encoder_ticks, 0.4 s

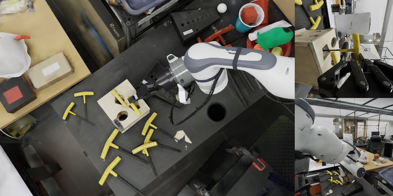R joints -73 81 55 -108 21 140 -38, 606 19 217, 32 91 -25, 14 21 97, 14. Camera 474 108 1387, 8 -11 -99, -74 -67 1
1212,2967,2671,817,2281,3641,1614,14

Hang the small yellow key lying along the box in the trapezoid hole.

1242,3004,2640,877,2286,3614,1579,0
